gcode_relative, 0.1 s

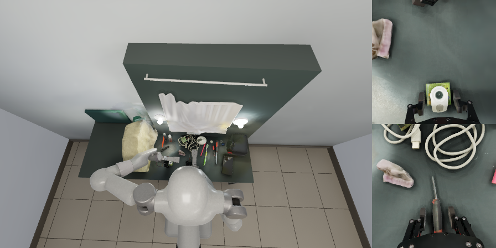R 283 -3 20, 53 15 -83, 5 -99 -14, 38. L 266 177 18, 0 -31 -95, -100 0 0, 49. Camera 40 7 1332, 41 3 -91, 4 -100 -1

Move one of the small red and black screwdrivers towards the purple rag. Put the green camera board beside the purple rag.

T1 G91 G1 X8.4 Y-1.6 Z14.6 A-0.2 B-0.2 C2.3 S70.2
T2 G91 G1 X0.6 Y-0.4 Z9.7 A0.0 B0.0 C0.0 S52.5
